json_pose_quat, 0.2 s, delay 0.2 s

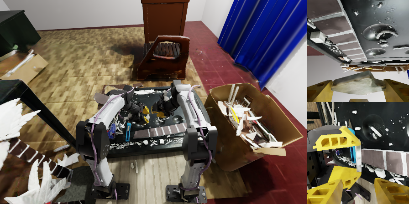R 353 -35 157, 0 70 -71, -1 -71 -70, 37. L 352 17 115, -2 -69 -72, 100 1 -4, 55. Camera -58 -45 754, 64 3 -77, 3 -100 -2
{"right": {"position": [0.353, -0.035, 0.157], "rotation": [0.379, -0.925, 0.005, 0.003], "gripper": 0.037}, "left": {"position": [0.352, 0.017, 0.115], "rotation": [0.251, 0.648, 0.665, -0.273], "gripper": 0.055}}

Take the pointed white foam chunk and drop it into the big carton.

{"right": {"position": [0.350, -0.009, 0.136], "rotation": [0.381, -0.925, 0.004, -0.008]}, "left": {"position": [0.351, 0.016, 0.121], "rotation": [0.261, 0.648, 0.661, -0.274], "gripper": 0.050}}
